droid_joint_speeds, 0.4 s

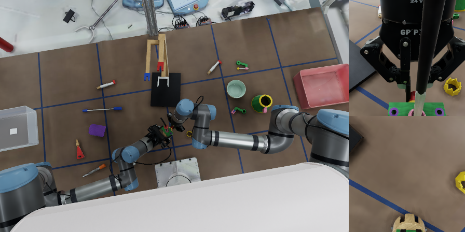R joints 24 -54 96 -80 117 -223, 324 -25 82, -13 22 -97, -87 -49 1, 16. L joints -10 -111 -99 -147 -78 -20, 299 22 97, 34 -62 -70, -88 -48 0, 69. Camera 155 -8 1347, 18 -3 -98, -18 -98 -1

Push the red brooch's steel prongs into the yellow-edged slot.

[-0.02, 0.01, 0.00, 0.00, -0.01, 0.01, 1.00, 0.00, 0.00, 0.00, 0.00, 0.00, 0.00, 0.67]
